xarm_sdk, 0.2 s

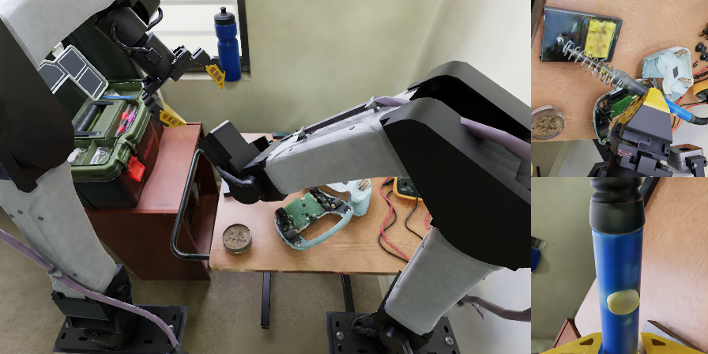R 324 -24 123, 85 -21 -48, -52 -50 -70, 15. L 348 120 239, 5 -53 -85, 48 -73 49, 93. Camera -103 -32 559, 64 4 -77, 4 -100 -2
right.set_servo_cartesian([324.0, -23.6, 122.5, -124.6, -32.1, -83.8])
right.set_gripper_position(134)
left.set_servo_cartesian([347.6, 120.1, 239.3, 150.2, 12.4, 26.4])
left.set_gripper_position(842)

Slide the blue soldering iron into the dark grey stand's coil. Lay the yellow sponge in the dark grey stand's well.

right.set_servo_cartesian([318.4, -6.5, 101.5, -129.2, -31.1, -78.8])
right.set_gripper_position(0)
left.set_servo_cartesian([347.7, 120.1, 239.3, 150.3, 12.3, 26.4])
left.set_gripper_position(847)
